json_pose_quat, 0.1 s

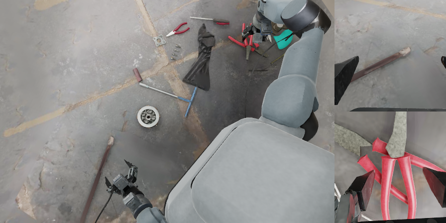R 224 -689 47, -5 6 -100, 76 65 0, 65. L 292 222 218, 80 -9 -59, -12 -99 -1, 101. Camera 156 46 1332, 11 -13 -98, -76 -65 0
{"right": {"position": [0.224, -0.689, 0.047], "rotation": [0.036, -0.420, -0.907, -0.019], "gripper": 0.065}, "left": {"position": [0.292, 0.222, 0.218], "rotation": [0.021, 0.891, -0.055, 0.451], "gripper": 0.101}}

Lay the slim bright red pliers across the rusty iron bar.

{"right": {"position": [0.222, -0.688, 0.033], "rotation": [0.042, -0.419, -0.907, -0.021]}}
